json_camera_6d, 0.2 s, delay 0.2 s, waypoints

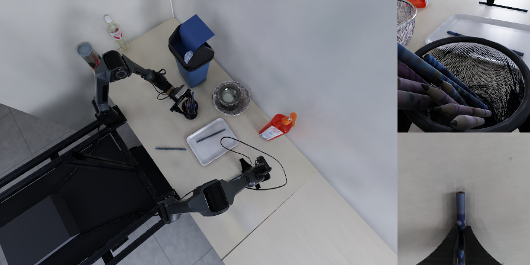R 254 223 869, -1 26 96, 46 86 -23, 7. L -55 -139 912, 72 65 25, -61 76 -21, 86. Camera 911, 0 -26 -97
{"right": {"position": [0.254, 0.223, 0.869], "rotation": [0.890, -0.437, 0.128, 0.455, 0.860, -0.230], "gripper": 0.007}, "left": {"position": [-0.055, -0.139, 0.912], "rotation": [0.328, 0.005, -0.945, -0.611, 0.764, -0.208], "gripper": 0.086}}

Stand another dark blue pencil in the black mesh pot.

{"right": {"position": [0.241, 0.205, 0.847], "rotation": [0.870, -0.492, 0.034, 0.485, 0.841, -0.238], "gripper": 0.000}, "left": {"position": [-0.055, -0.138, 0.912], "rotation": [0.329, 0.004, -0.944, -0.610, 0.765, -0.209], "gripper": 0.070}}
